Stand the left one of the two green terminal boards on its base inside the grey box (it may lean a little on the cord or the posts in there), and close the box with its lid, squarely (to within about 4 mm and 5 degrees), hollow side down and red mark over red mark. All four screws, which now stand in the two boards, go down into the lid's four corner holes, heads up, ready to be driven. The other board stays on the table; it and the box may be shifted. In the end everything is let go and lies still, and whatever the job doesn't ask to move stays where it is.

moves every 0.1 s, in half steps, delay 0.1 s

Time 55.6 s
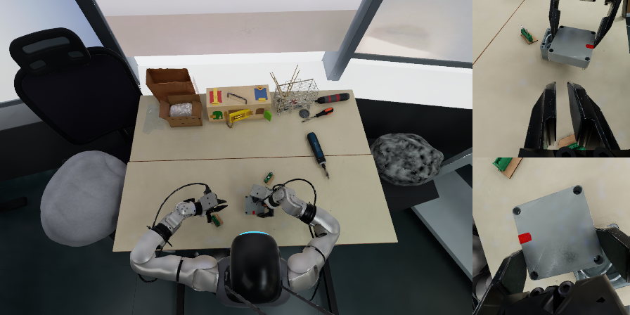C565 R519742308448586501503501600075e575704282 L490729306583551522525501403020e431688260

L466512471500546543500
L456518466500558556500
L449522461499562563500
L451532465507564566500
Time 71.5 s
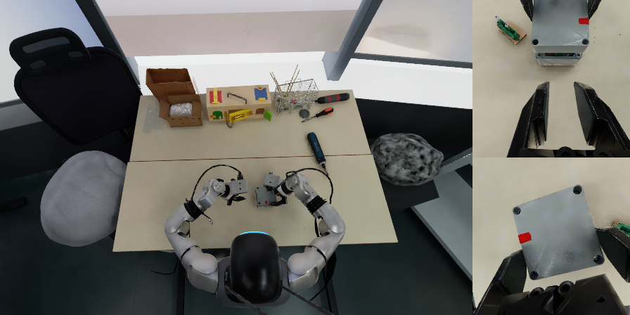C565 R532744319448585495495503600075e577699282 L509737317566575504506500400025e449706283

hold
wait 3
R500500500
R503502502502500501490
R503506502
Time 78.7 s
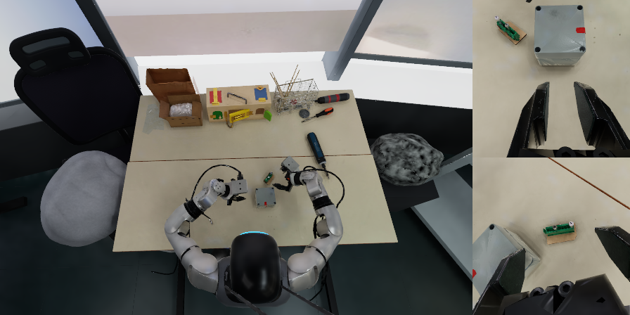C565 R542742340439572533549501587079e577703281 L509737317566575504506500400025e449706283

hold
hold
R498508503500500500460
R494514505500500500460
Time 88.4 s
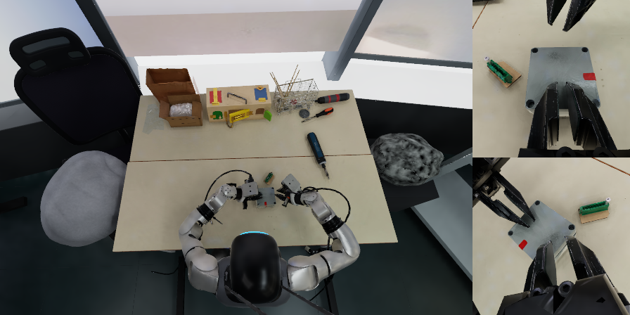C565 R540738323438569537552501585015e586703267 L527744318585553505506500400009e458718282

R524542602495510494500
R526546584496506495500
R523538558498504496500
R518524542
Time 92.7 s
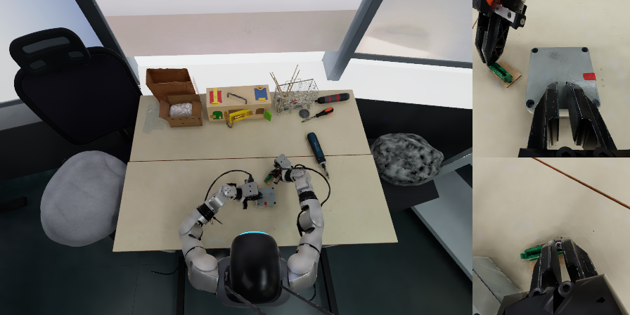C565 R538754348442572538556501583007e564707287 L527744318585553505506500400009e458718282

R502476501
R500462500
R499450502
R497432498
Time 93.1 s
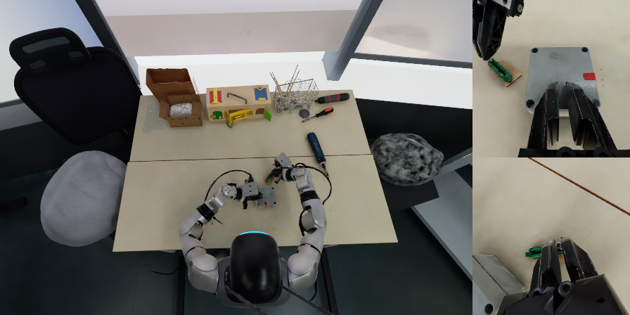C565 R538750348443573538556500583007e566706287 L527744318585553505506500400009e458718282

R495424494
R492438471
R490454451
R486472426
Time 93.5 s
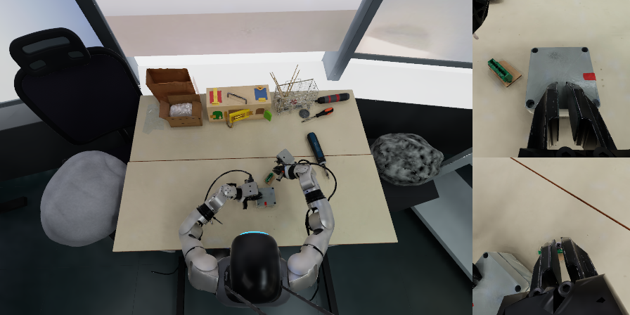C565 R539739346443573538556500583007e572702285 L527744318585553505506500400009e458718282

R484482409
R482486418
R483482437504498505500
R491492465
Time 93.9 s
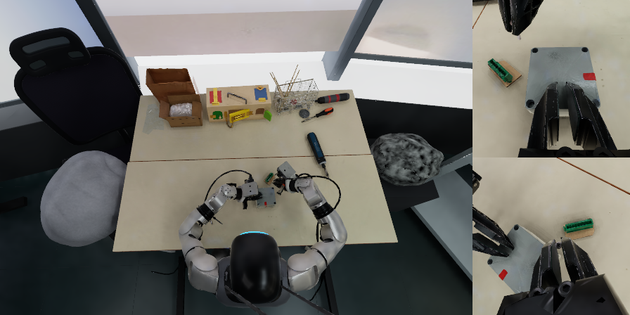C565 R537738331443573537556502583007e580704276 L527744318585553505506500400009e458718282

R498504483
R501504496
hold
R500496500
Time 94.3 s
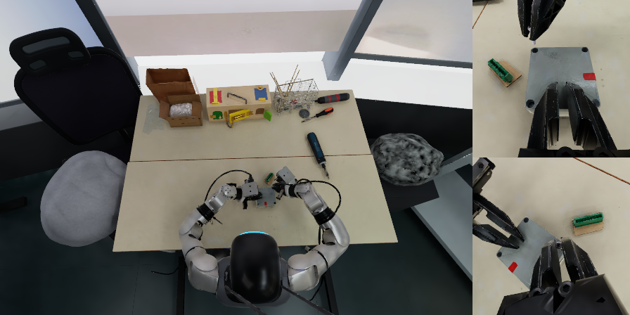C565 R537739328442573537556501583007e582705273 L527744318585553505506500400009e458718282

R502496501
R503496500
hold
hold
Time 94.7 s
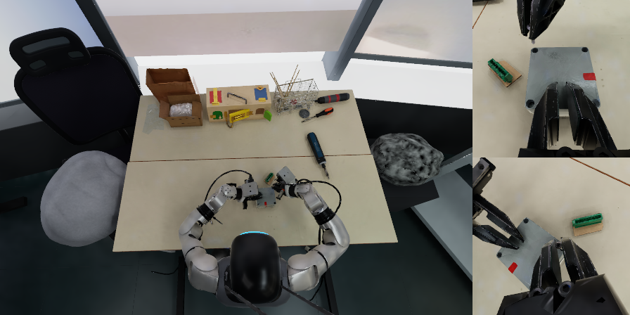C565 R537739328442572538556501583007e582706273 L527744318585553505506500400009e458718282

hold
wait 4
R499506502
R499512502
R499516502
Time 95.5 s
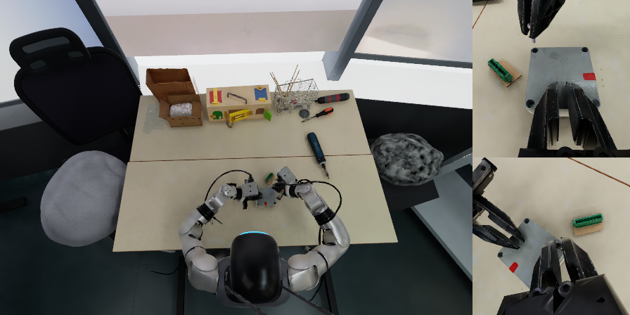C565 R537739328441571538556502583007e582706273 L527744318585553505506500400009e458718282

R499516502
R500512503
R502508501
R502506501
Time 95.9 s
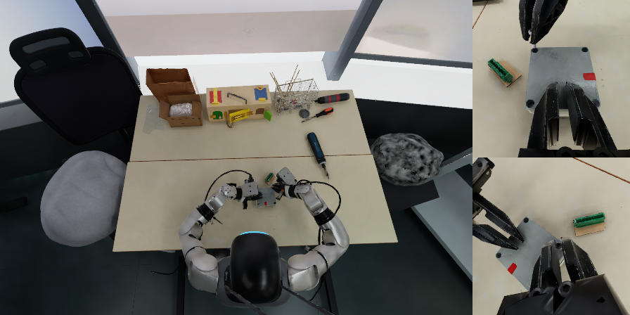C565 R536740328441571538556502583007e582706272 L527744318585553505506500400009e458718282

R500504500
hold
hold
hold
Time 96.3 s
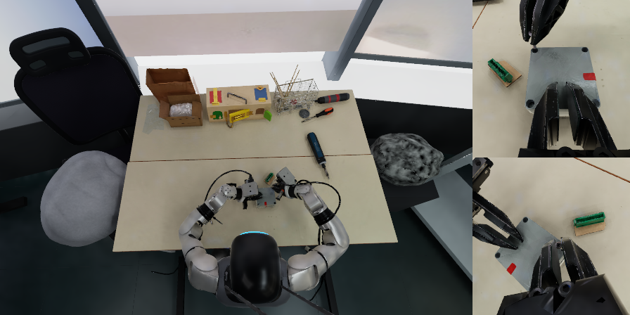C565 R536740328441571538556502583007e582707272 L527744318585553505506500400009e458718282

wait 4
R502506501
R503510500
R502512501
R500512500
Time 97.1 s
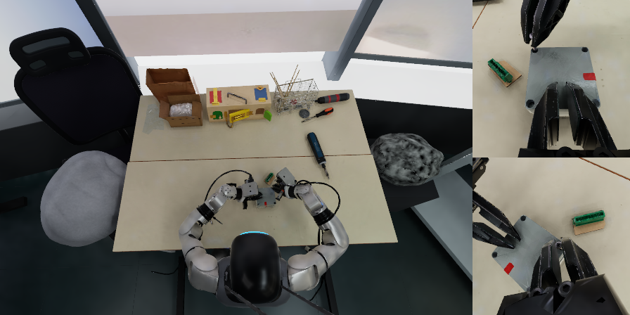C565 R537742328442572538556502583007e582707272 L527744318585553505506500400009e458718282

R499512502
R500512500
R500508500
R502504501
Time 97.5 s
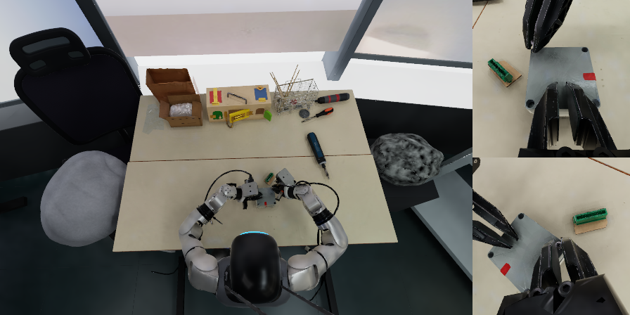C565 R536744328441572538556502583007e581708272 L527744318585553505506500400009e458718282

hold
hold
hold
hold
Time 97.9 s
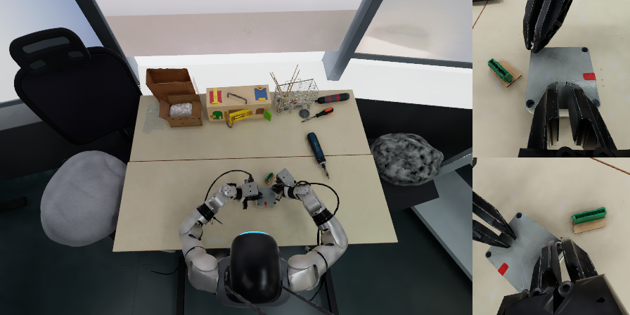C565 R537744328442572538556502583007e581708272 L527744318585553505506500400009e458718282

R500498500500500500519 L500502500499498502513
R500500500500500500519 L500502500499500502513
R498500499500500500512 L499502502499498502507
L498502503
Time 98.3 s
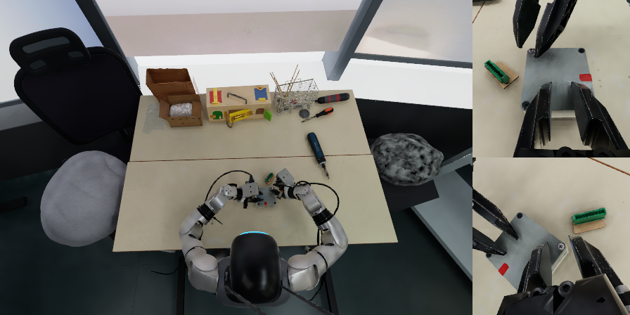C565 R537744328442572538556502583024e581708272 L527744317585553503504499400020e459718282

L496500505
L498500503
L496500505
R506486495 L496500505
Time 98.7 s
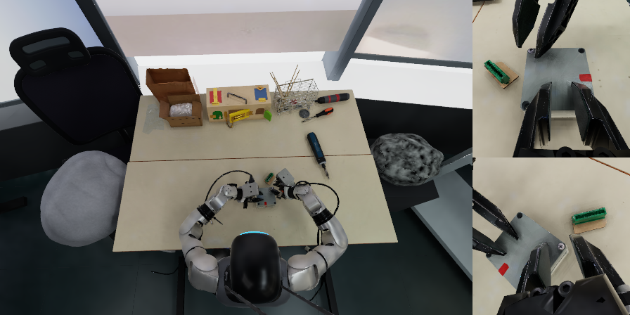C565 R537744328442572538556502583025e581708272 L527744317585553503505499400020e459718282

R513474490 L496500505
R526454482 L496490505
R530442478 L495478504
R526448480 L476474499500486503500
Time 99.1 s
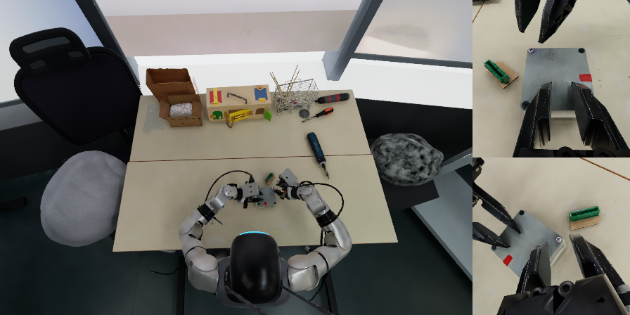C565 R541738326443572539557500582025e584705270 L527744317584554503505499400020e457718281

R515460484 L460472497501476506500
R507478491 L440466489501462506500
R505488496 L427462484501452508500
R503496500 L420474473497438510500
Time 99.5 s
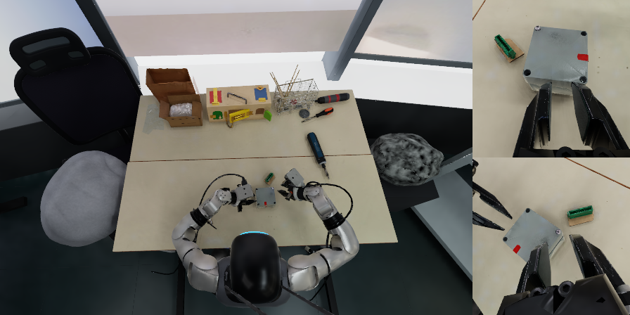C565 R543733324442572539556501583025e586701268 L518743315578560516523497403020e452719277

R504498501 L420486469493430509500
R504498501 L414500464489420511500
R504498501 L404508464489414514500
R504498501 L393516462487410517500
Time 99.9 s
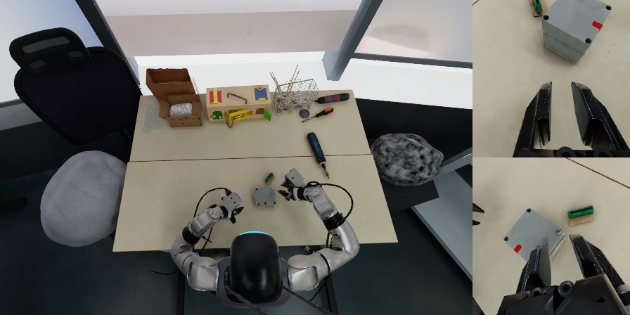C565 R543733324442572539556501583025e586701268 L504744308560568543564492424020e450726264

L394516454484414518500
L410514450481414508500e448476427
L414516451481414508500e455474430
L433514459485424503500
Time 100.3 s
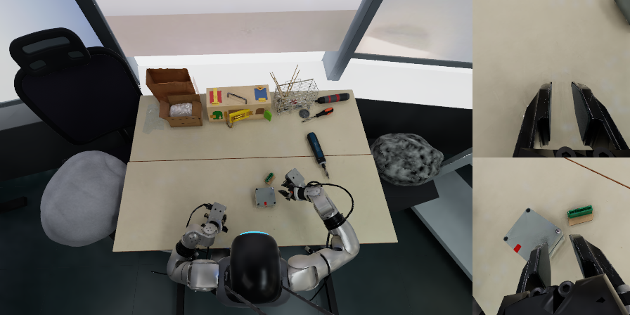C565 R543733324442572539556501583025e586701268 L484749300521579558595498468020e447728251

L443510466488436503500
L457506477492454504500e488488476
L469506484495468504500e481482488
L483502492497482500500
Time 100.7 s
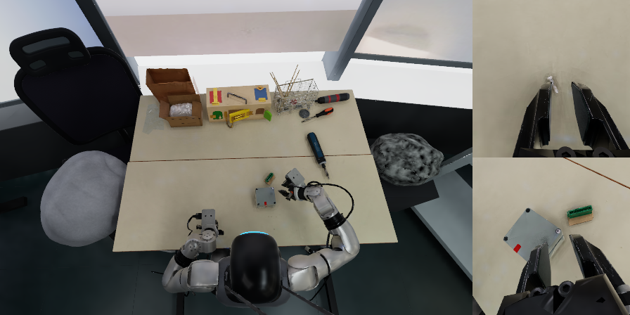C565 R543733324442572539556501583025e586701268 L474752295499583555600500503020e445726243

L494500495498490499500
hold
hold
hold
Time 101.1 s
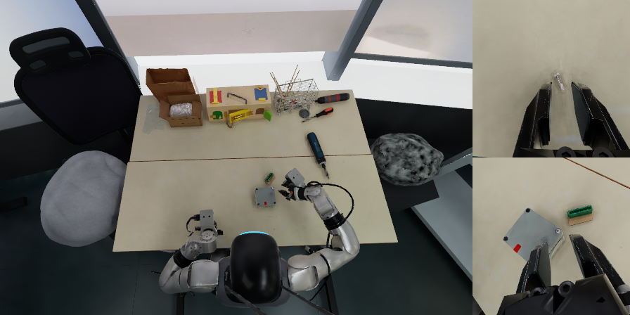C565 R543733324442572539556501583025e586701268 L473752294495584554600500508020e443724243

hold
hold
hold
hold
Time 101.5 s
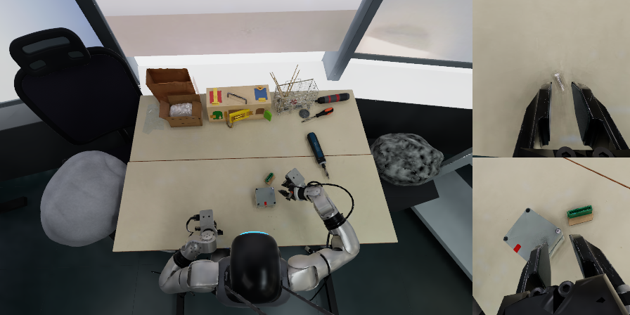C565 R543733324442572539556501583025e586701268 L473752294495584554600500509020e443724243

L499506502
L498512503
L498516503
L499516504e491490498
L499516504e489490501
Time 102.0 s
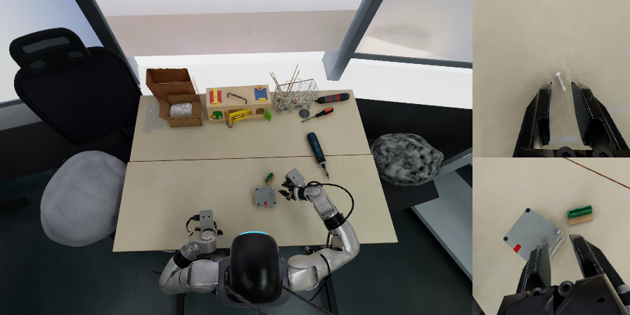C565 R543733324442572539556501583025e586701268 L472754294495584554600500509020e443724242

L499514504
L501514506
L499516504
L500514503
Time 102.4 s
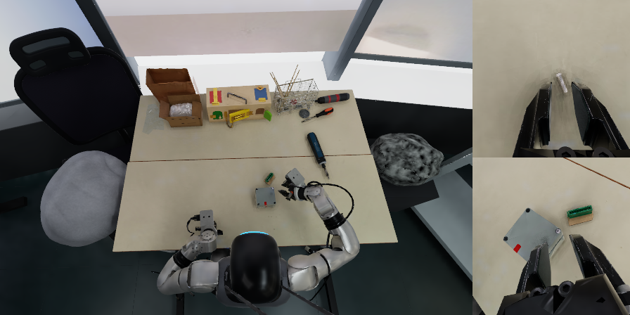C565 R543733324442572539556501583025e586701268 L472756295495584554600500509020e442723242

L500512503
L500510503
L499512502
L500512500
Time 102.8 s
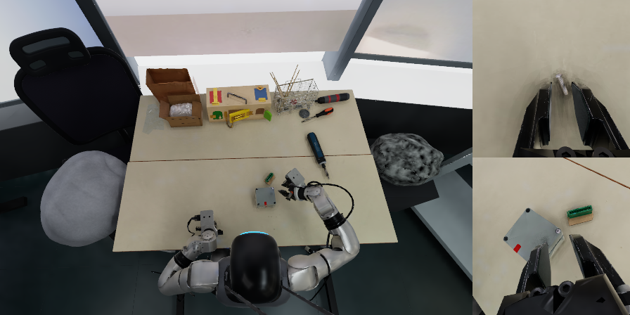C565 R543733324442572539556501583025e586701268 L472758295495584554600500509020e443724241

L500512500
L502510501
L499506502
L500500500
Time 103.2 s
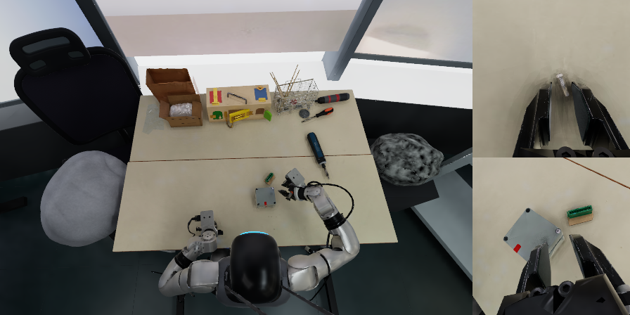C565 R543733324442572539556501583025e586701268 L472759295495584554600500509020e443724241

hold
hold
hold
L499500502502500501494
L499500502502500501494
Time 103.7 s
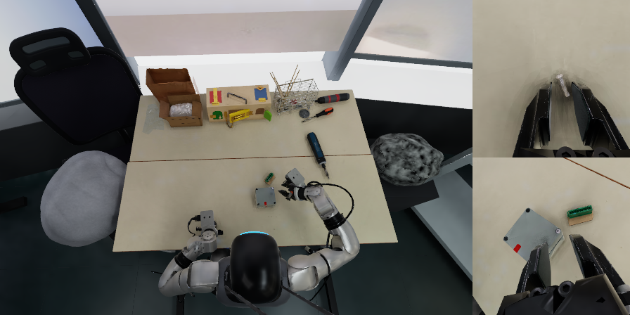C565 R543733324442572539556501583025e586701268 L472759295494584554600501509019e443724241

L500500503502500501490
L502500501501500498491
L502500501501500498493
L502500501501500498495
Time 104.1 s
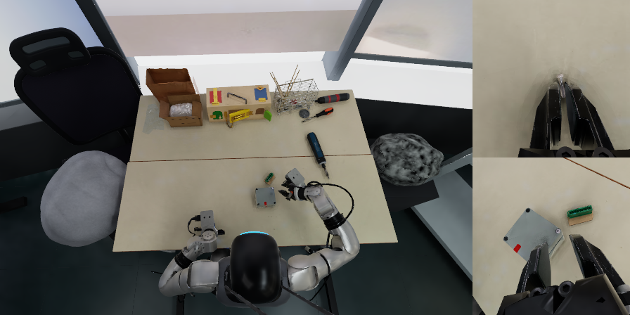C565 R543733324442572539556501583025e586701268 L472759295494584554600501509005e443724241

hold
hold
hold
R498500499500498500540 L498490499499500502504
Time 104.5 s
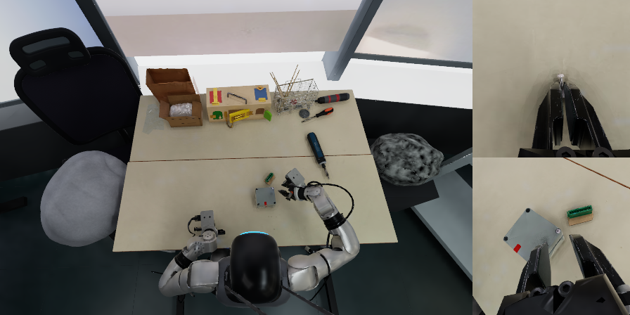C565 R543733324442572539556501583025e586701268 L472759295495583555600500509004e443724241

R498502499498496499540 L500480497
R497504498498490496540 L502480501498516499500
R497506498499486494521 L505486504500528497500
R497508498499480492508 L505492509501546498500
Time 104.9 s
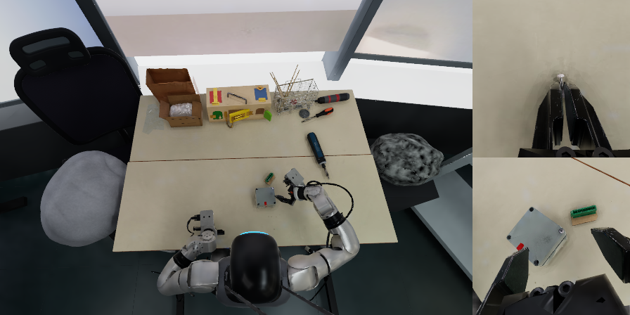C565 R542733323440572535553502585074e586700268 L472757295496584555600502505004e441722242

R495508496499478489500 L510496510500558497500
R495510496498472486500 L504498511500564500500
R493514492498468486500 L503498512502564501500
R492518491497464485500 L502496514502566501500
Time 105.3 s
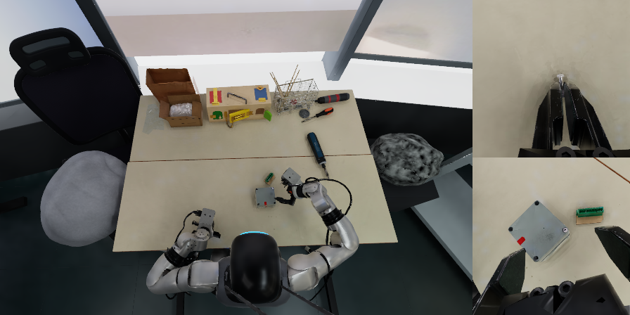C565 R541734323440576526540500591078e585699271 L474757296517584551595499470004e436714244

R490518490495462486500 L499496517503566502500
R491516493495464486500 L498496519503566502500
R493516492495466486500 L501496516503566500500
R493514492497470488500 L501496516503566500500
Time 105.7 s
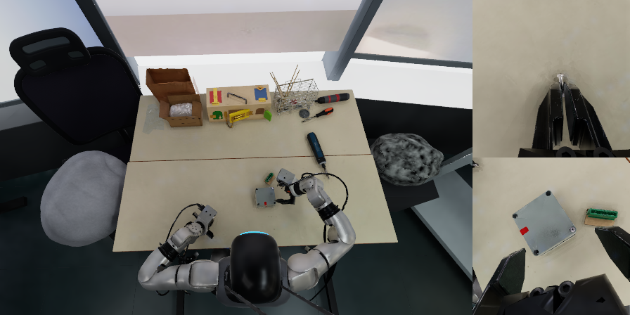C565 R540736321442580512520500598078e583698275 L475757297537584540575498434004e432707248

R493512492497472488500 L502498514503566500500
R492510494497476490500 L502498514503566502500
R492508497499478492500 L497500510503566502500
R494508498501482493500 L494502511502566504500
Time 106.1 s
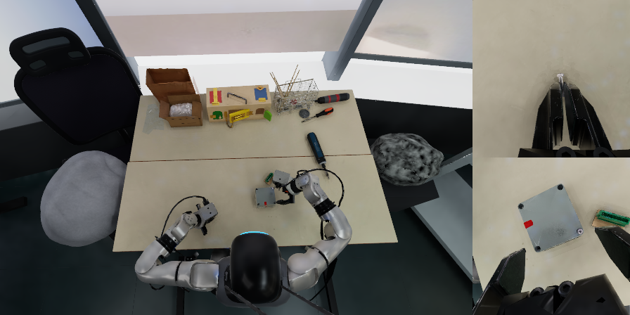C565 R539738320446584501504501600078e581698278 L476756299551583522542498409004e431702253

R494508498499484494500 L494502511502566504500
R491510498499488494500 L496500512502564501500
R488514499501490496500 L493500509500560503500
R487516500500494497500 L491500508503548502500
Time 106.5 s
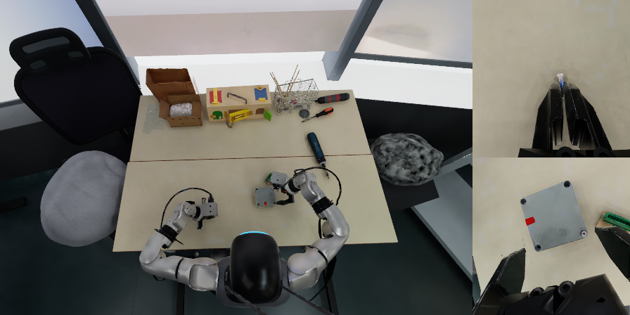C565 R538740319449586496495502600078e579698280 L477756300557582498498499400004e433705260

R487516500 L491502508503536502500
R490514500e496494505 L493508509502518501500
R492510501e499492504 L495512514504508501500
R494506498 L494508511
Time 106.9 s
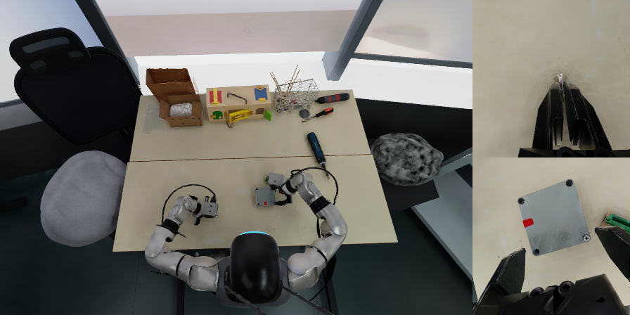C565 R537742319450586496494502600078e578699280 L476758300555583488482498402004e435707264

R496502499 L496498512
R494498501 L496494512
R494498501 L496494512
R494498501 L496494512
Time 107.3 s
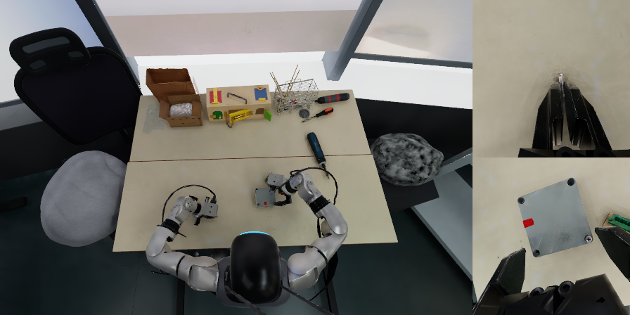C565 R536743319450586495494502600078e578698281 L476759300555583488480499402004e436708264

R496498499 L496494512
R497498500 L497494510
L498494509
L499494507
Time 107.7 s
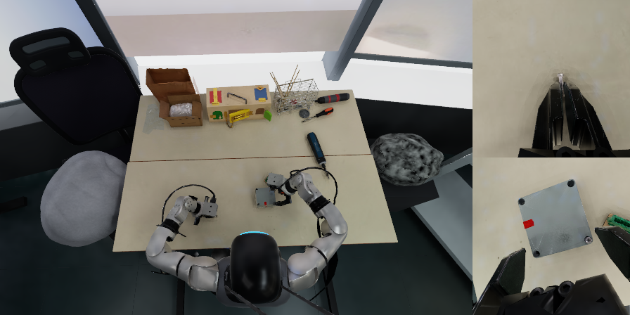C565 R536742319449586495494502600078e578698281 L475759300555583489481499402004e436708264

L501494506
L502496504
hold
hold
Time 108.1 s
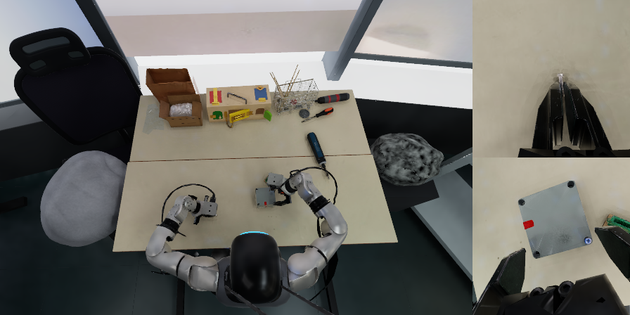C565 R536742319449586495494502600078e578698281 L475759301554583490482500402004e436707264

hold
hold
L500500500500500500514
L500500500500500500512
L500500500500500500507
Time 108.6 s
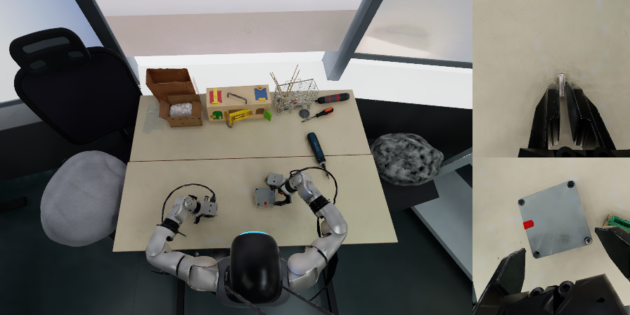C565 R536742319449586495494502600078e578698281 L475759301555583490482500402014e436707264

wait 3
R497504500
R496508499
R493510499 L500492500499500502500
R496512499 L500484500499500504500
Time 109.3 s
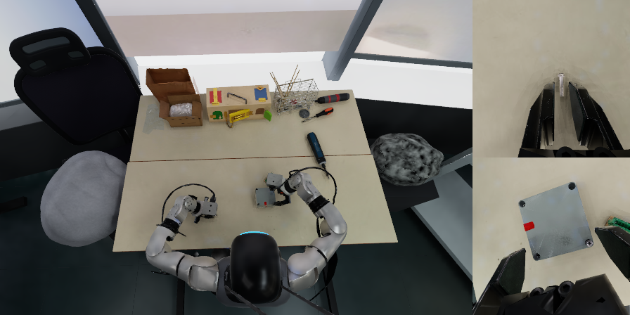C565 R535743319449586495493502600078e578698281 L475759301554583490482500402014e436707265

R494516498 L501488498503498520500
R497518498 L502496497504496534500
R497518498 L502502494507494556500
R498518499 L499506494509492573500
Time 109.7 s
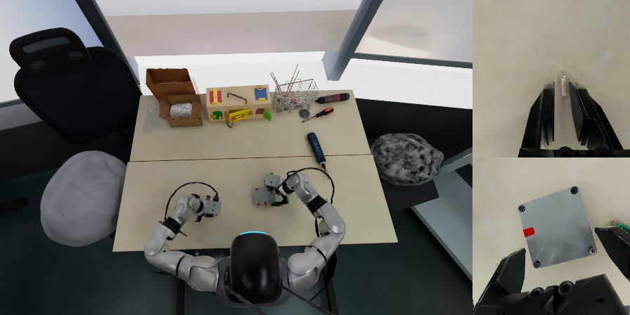C565 R533744319448585495493502600078e577699282 L476756302543590493483500402014e436705267

R497518500 L498508493508492575500
R498518499 L491510488506490571500
R498518499 L485512486502490552500
R500516500 L484510488502492540500
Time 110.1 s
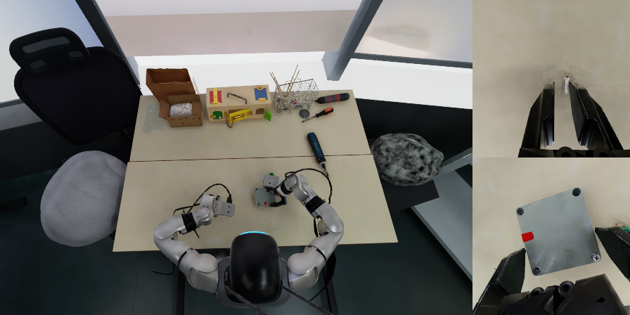C565 R532747319448585495493502600078e576700282 L478756303504600500485501401014e442704277

R503512500 L487510490498494522500
R506508499 L492506494500498510500
R504506498 L496506495
R504506498 L500504497
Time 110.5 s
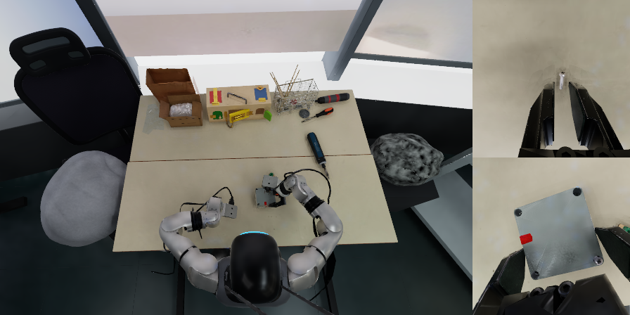C565 R531748319448585495494502600078e576701282 L476756301491600501488500401014e446703282

R504506498 L500504497
R503504500 L500504497
hold
Le502492504
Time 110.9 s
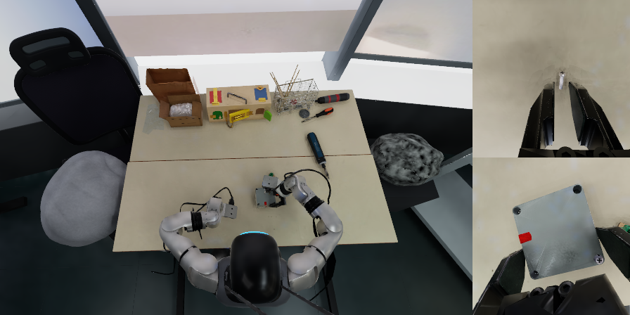C565 R532748319449586495494502600078e576701282 L476757301491600501488500401014e446703282

Le502492504
hold
hold
hold
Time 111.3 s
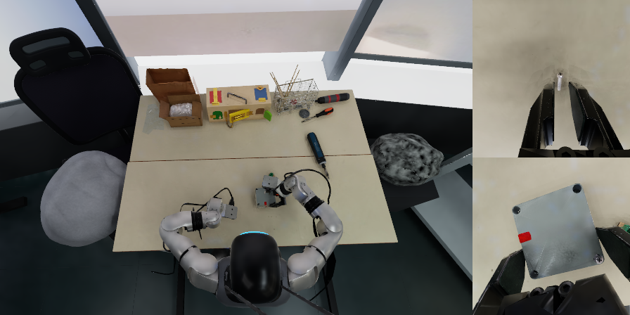C565 R532748319449586495494502600078e576701282 L476757301491600500487499401014e446703282

hold
L499504502500506500500
L498510503500512500500
L498512503500510500500
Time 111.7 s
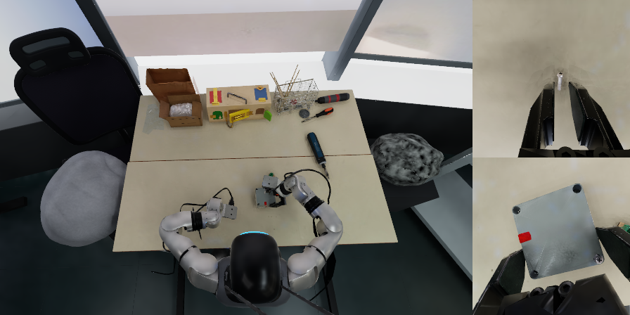C565 R532748319449586495494502600078e576701282 L476757301491600500486499401014e446703282

L497514500
L500512500
L500512500
L500510500e504496505
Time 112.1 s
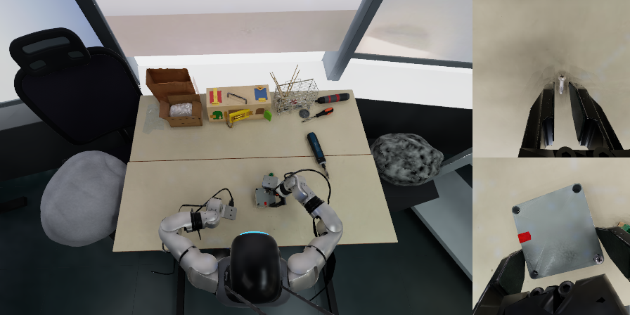C565 R532748319449586495494502600078e576701282 L476759301491600501483499401014e446703281

L500510500e504496505
L500500500
hold
hold
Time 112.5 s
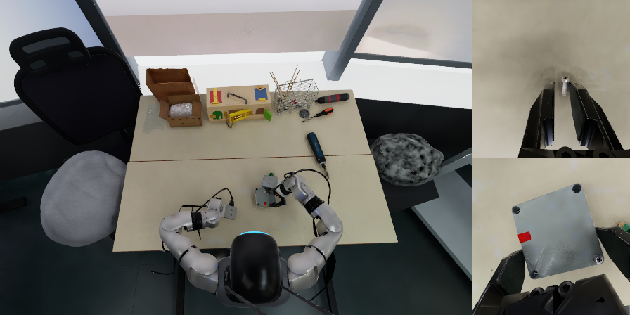C565 R532748319449586495494502600078e576701282 L476760302491600502483500401014e446702282

hold
hold
R500500500500500500494 L500500500500500500495
R500500500500500500494 L500500500500500500495
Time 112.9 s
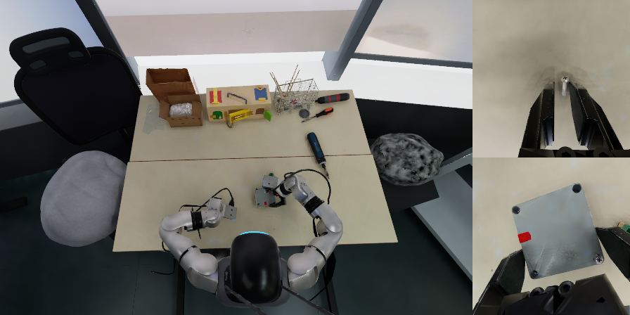C565 R532748319449586495494502600078e576701282 L476760302491600502483500401014e446702282

R500500500500500500488 L500500500501500498493
R500500500500500500488 L500500500500500500494
R500500500500500500494 L502500501501500498495
R500500500500500500494
